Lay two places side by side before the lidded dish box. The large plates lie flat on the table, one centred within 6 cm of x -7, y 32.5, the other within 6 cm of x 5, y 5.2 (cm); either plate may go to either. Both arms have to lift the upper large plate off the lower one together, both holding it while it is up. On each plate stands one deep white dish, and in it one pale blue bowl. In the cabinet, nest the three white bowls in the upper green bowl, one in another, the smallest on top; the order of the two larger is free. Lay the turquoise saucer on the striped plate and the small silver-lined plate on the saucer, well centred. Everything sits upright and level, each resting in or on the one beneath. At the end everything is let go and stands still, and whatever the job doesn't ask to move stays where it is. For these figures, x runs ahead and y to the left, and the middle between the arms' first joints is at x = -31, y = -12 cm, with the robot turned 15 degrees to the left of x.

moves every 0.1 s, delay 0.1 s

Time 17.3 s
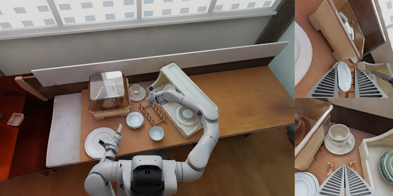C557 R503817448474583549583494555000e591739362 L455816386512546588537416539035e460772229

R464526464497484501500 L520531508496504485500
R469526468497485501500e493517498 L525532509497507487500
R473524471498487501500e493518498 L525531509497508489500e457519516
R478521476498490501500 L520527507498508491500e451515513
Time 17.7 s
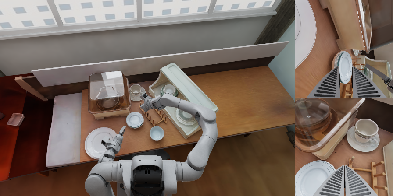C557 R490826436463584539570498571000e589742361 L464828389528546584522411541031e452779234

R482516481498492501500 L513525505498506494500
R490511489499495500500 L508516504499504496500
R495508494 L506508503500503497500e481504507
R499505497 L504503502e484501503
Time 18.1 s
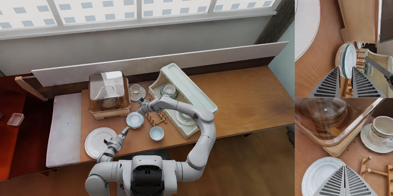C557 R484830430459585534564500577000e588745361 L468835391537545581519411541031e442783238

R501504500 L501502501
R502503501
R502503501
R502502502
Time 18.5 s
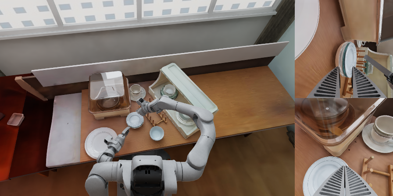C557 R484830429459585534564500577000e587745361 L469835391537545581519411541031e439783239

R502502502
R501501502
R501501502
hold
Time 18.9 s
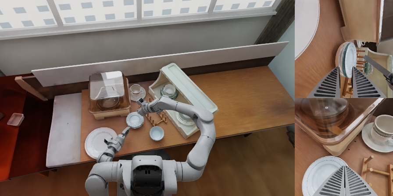C557 R484831429459585534564500577000e587746361 L468835391537545581519411541031e439783239

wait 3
R500515500
R500530499
R498525496
R499515499
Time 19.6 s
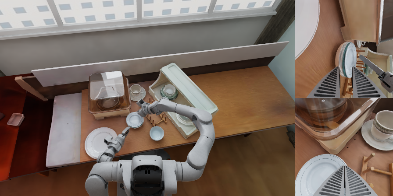C557 R485839430460585535565499576000e587749360 L469835391537545581519411541031e439783239

R500512504
R501509502
R500505500
R499505497
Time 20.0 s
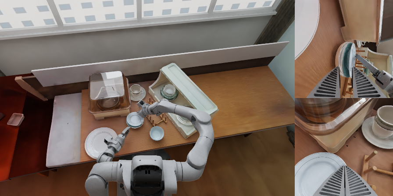C557 R485841431460584535565499576000e586751360 L469835391537545581519411541031e439783239

R498508494
R497509492
R497509490
R497509488
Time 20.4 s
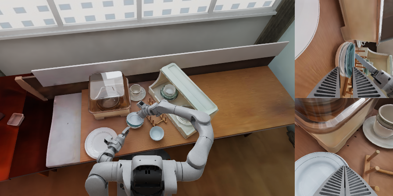C557 R484843430459584535565499576000e586752359 L469835391537545581519411541031e439783239

R497509489
R497507489
R496505488
R496501489e500507497
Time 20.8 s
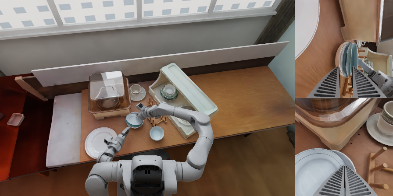C557 R483845427460584535565499576000e586753358 L469835391537545581519411541031e439783239

R497498491e500505497
R499495493
R500493495
R500483497
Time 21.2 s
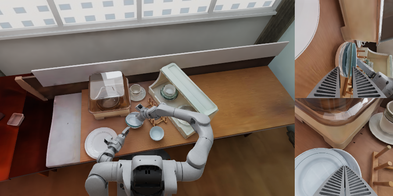C557 R482845424460585535564499576000e586754358 L469835391537545581519411541031e439783239

R500473500
R506458507
R513448512
R517442516
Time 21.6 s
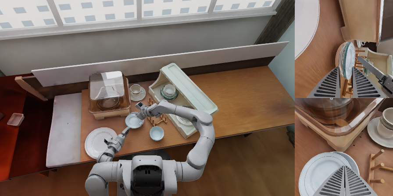C557 R484831425459585534564500577000e588748360 L469835391537545581519411541031e439783239

R518441516e507478505
R517440514e505478505
R518446510
R518443513
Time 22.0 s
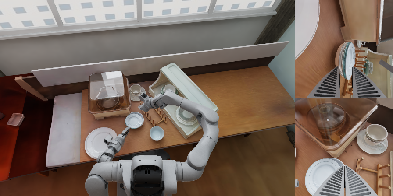C557 R491810430460585534564500576000e591739362 L469835391537545581519411541031e439783239

R517440515
R510461510
R504483504
R500495498
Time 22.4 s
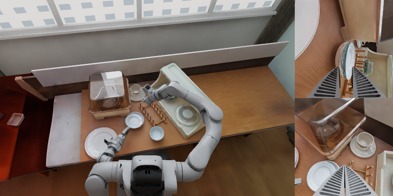C557 R495796434460585535565499576000e592731363 L469835391537545581519411541031e439783239

R499496498
R499496498
R499497499
R499497499
R499498500
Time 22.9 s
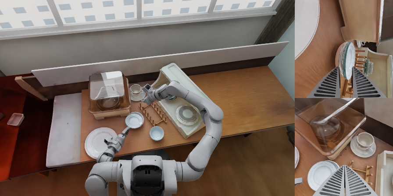C557 R495795434460585535564499576000e592730363 L469835391537545581519411541031e439783239

hold
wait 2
L503504508
L506507514
L505507514
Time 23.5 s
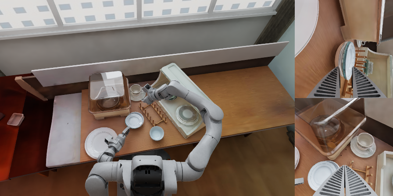C557 R495795434460585535564499577000e592730363 L470836393538545581518411541031e439784240

L503507511
L502508509e493505508
L502507508e492504508
L500504505
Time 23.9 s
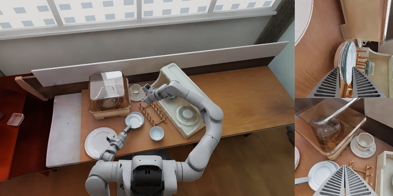C557 R495795434460585535564499577000e592730363 L472839397537545581518411541031e438787244

L500503505
L501504505
L502504505
L501504505
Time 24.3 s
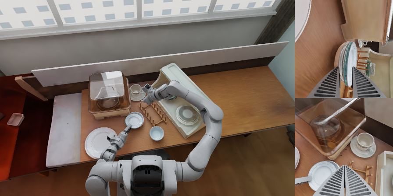C557 R495795434460585535564499577000e592730363 L472840398537545581519411541031e437788246

L500502504
L500501503
L500502503
L500502502499500501469
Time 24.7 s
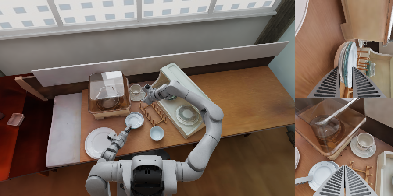C557 R495795434460585535564499577000e592730363 L473841400537545581519411541031e437788247

L500501501499500501469
L499499501500500501488e496499500
L499498501501500500489e496499500
L499498501501500500489
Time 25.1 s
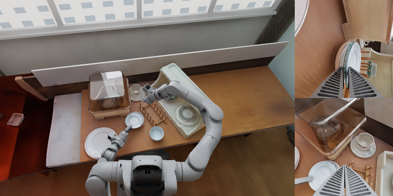C557 R495795434460585535564499577000e592730363 L473842400537546581519411542012e437789247

L500498501500500500489
hold
hold
hold
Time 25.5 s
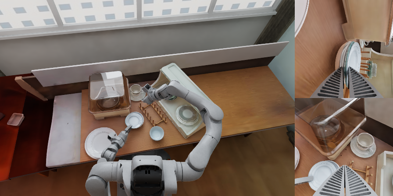C557 R495795434460585535564499577000e592730363 L473842400537546581519411542012e437789247

hold
L500499500501500500514
L500499500500500500511
L500500500500500500510
L499502499
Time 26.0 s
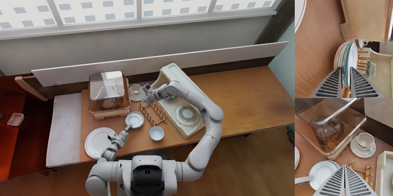C557 R495795434460585535564499577000e592730363 L473841400537546581519411541020e436789247

L499502499
L500502499
L499501498
L498500496
L498499497
L500498498
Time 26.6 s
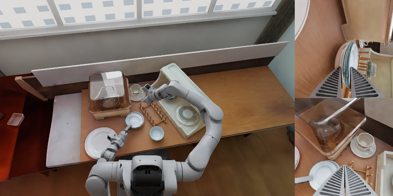C557 R495795434460585535564499577000e592730363 L472841399537546581519411542021e436788247

L501499499500500500479
L501499499500500500479
L501500499500500500493
L501499500500500500493
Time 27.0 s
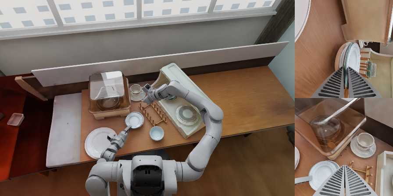C557 R495795434460585535564499577000e592730363 L472841399537546581519411542008e436788246

L501499500500500500493
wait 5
L500494500
L500488500
L501473501
L500462501
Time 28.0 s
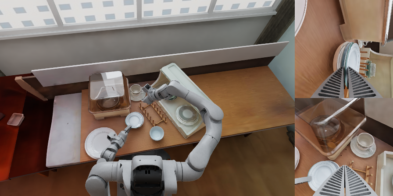C557 R495795434460585535564499577000e592730363 L472836399537547580520412542008e437788246

L499473501
L500490501
hold
hold
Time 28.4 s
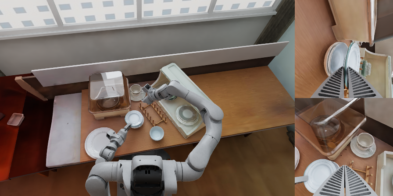C557 R495795434460585535564499577000e592730363 L472830399537546581519411542008e437788246

hold
L505496501500501500493
L511494501500503500493
L526487504501506499493
L537483506501509500493
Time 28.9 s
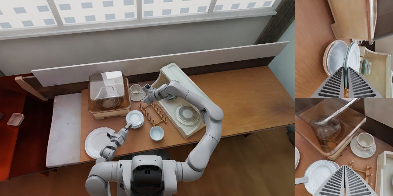C557 R495795434460585535564499577000e592730363 L477829399539547579521412542008e437789248

L547476508501511500493
L550474510501512500493
L552472511501513500493
L551473511502512500493
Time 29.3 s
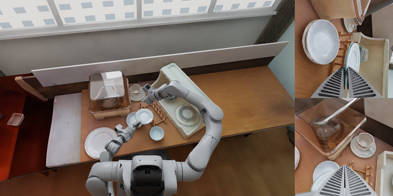C557 R495795434460585535564500577000e592730363 L497820402552547571527412538008e437794260

L551478512502512500493
L552482512501511500493e495511547
L551486513500510500493e495509548
L548490515500508500493
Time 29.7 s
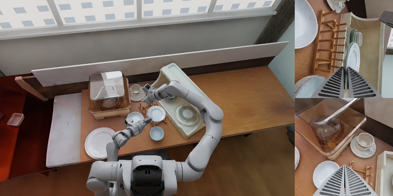C557 R495795434460585535564499577000e592730363 L519812405563546562533411532008e438799276

L548496517500507500493
L549498517501506500493
L549504518500505500493e510500540
L550505519500505499493e510498540
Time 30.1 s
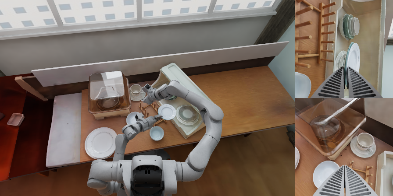C557 R495795434460585535564500577000e592730363 L540812410569546556536411529008e442800292

L547512521500503500493
L549514521501503500493
L551515520500503499493
L550516520
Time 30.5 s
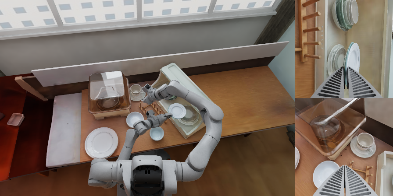C557 R495795434460585535564500577000e592730363 L559819417572546552538411527008e449799306

L550517520500502499493
L551517520500503499493e517485541
L539520518e511485538
L527523516
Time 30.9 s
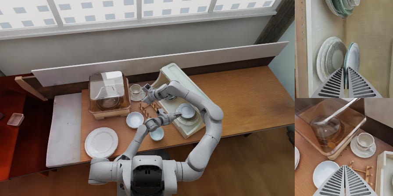C557 R495795434460585535564500577000e592730363 L579827422574546549538411525008e455795318

L513523511500500500493
L507519506
L502514504
L501512502
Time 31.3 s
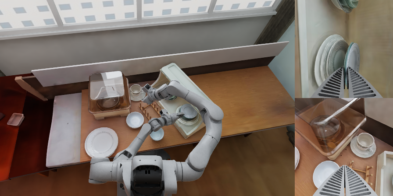C557 R495795434460585535564500577000e592730363 L583835425575546548538411526008e457792324

L499508502e494497508
L499506502e493497508
L495504505
L496502505
